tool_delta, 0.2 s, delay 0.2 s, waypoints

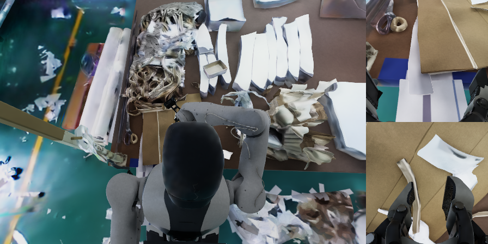R -24 1052 405, -20 93 30, 77 -4 64, 41. L -252 1095 86, 3 17 99, 100 -1 -3, 121. Camera 1166, 0 94 33, 100 1 0

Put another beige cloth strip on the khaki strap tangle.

R450482507505488492501 L500500500500500500500
